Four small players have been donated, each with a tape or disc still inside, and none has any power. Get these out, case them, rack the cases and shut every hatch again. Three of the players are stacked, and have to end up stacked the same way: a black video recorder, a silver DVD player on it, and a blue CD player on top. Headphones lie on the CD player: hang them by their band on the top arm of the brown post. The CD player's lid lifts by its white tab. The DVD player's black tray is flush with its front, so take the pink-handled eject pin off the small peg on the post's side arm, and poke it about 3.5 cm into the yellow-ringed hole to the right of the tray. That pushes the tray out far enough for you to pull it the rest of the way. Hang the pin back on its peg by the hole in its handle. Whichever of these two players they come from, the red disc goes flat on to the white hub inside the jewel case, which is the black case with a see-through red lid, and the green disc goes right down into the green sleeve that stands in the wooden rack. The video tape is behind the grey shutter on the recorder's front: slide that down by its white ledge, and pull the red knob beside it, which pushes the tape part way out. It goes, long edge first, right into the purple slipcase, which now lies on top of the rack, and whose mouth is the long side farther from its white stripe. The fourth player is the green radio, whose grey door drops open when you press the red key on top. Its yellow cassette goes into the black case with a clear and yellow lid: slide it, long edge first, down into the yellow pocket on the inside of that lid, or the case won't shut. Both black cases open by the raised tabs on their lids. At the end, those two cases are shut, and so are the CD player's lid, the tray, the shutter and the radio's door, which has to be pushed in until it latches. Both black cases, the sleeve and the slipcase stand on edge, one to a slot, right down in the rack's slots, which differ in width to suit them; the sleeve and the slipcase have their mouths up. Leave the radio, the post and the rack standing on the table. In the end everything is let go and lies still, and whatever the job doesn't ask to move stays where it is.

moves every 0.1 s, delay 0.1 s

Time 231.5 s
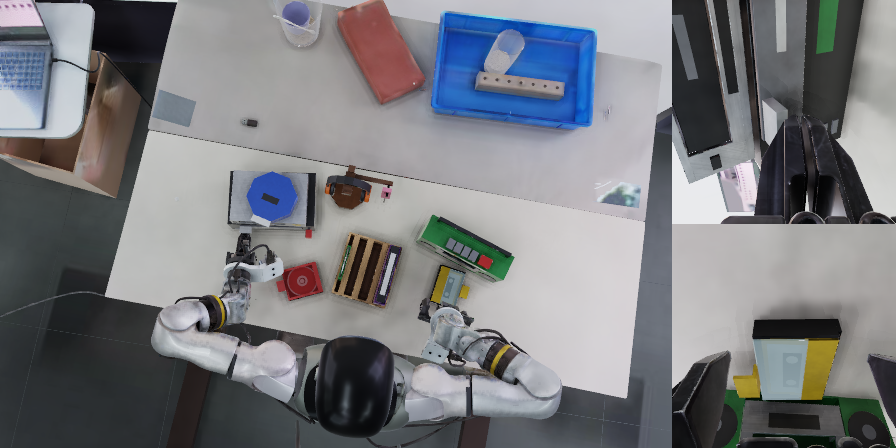C580 R558825263511594532405500532075e585756227 L449821304501551586499586449000e427759250

L500498501
L501498501
L501498501
L500498501
R501506502 L500496494
R502510504500499499500 L500494488
R504512505 L500494484
R505510505 L500497484
R504506503 L500501487
R503505504 L499507489496499500500
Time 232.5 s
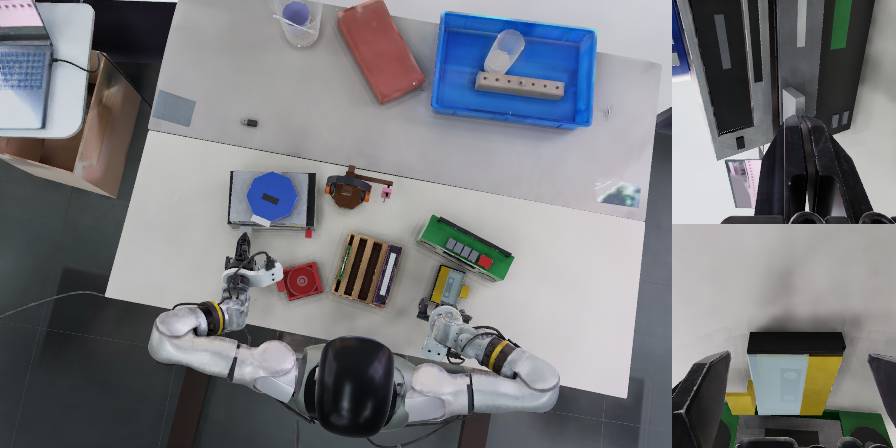C580 R558829264512594532405501531075e585758229 L450816302502545589499589455000e427757248

R503506504 L498511489494499500500
R503508504 L497512489493498500500
R503507504 L497512489493498500500
R503506504 L497512489493498500500
R503506504 L498510491494499500500
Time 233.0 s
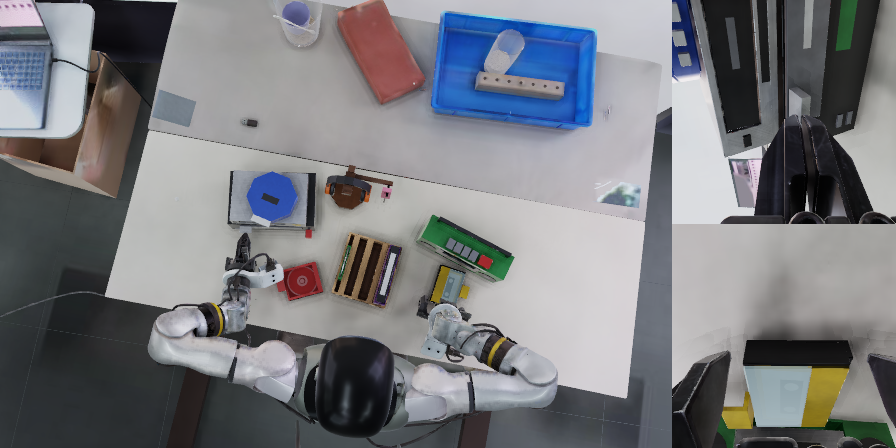C580 R559832265512594532405501531075e585760230 L450817301501547588499588453000e427757248

R503504503 L498507494496500500500
R502502502 L499504497
R502500501
hold
R501500501501500500493
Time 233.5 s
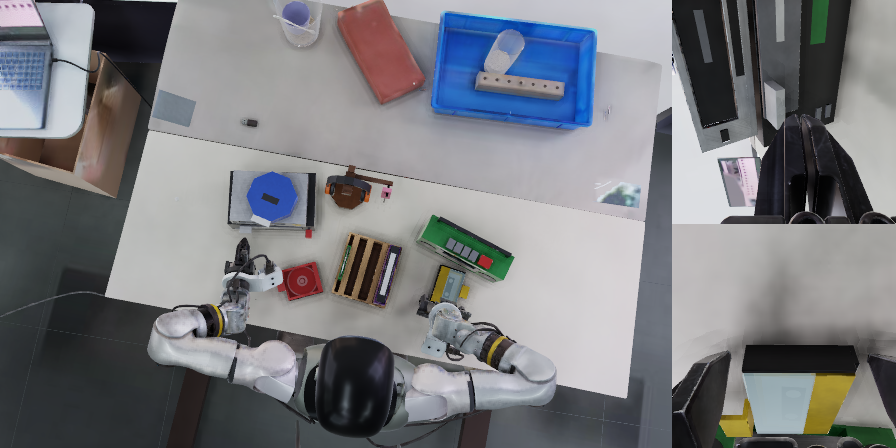C580 R559833266512594532405501531075e585761231 L449819299501550586499586450000e427757247

R501500501501500500493
R501500501501500500486
R501499501500500500486
R501499501500500500486
R501500500500500500486
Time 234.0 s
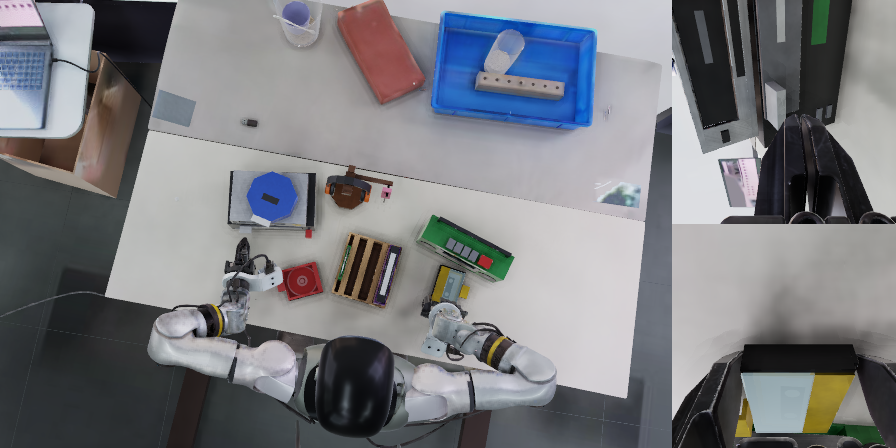C580 R559833266511594532405501531059e585761231 L449819299501550587499587450000e427757248

R501500501500501500493
R501500501500501500493
R501500500500501500493
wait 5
R499489500 L508502494495502494514
R499479500 L515505488490504488510
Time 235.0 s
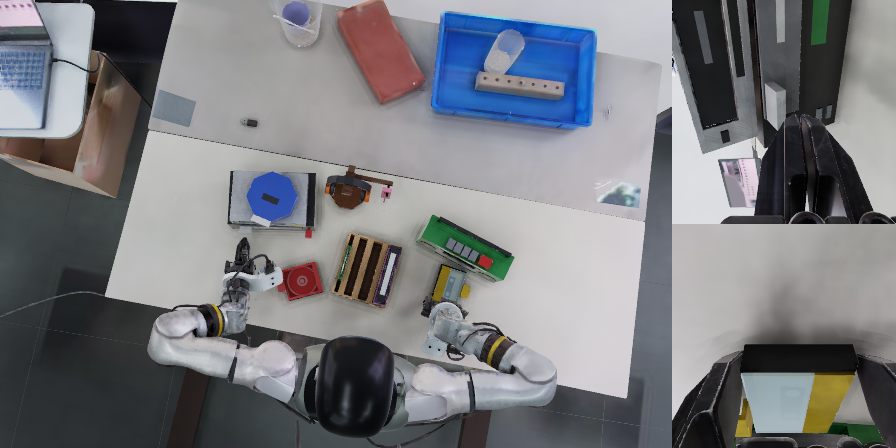C580 R560831266513594533405501532059e585759230 L450820298503553585502585447007e426756246

R489473500498503506490 L522505486486506484515
R478473499495506513490 L526504488486508483508
R471475500493509519490 L525502492486508483515
R469476502493510521490 L524501495486508483511
R469477505494511521490 L522498498486508484515
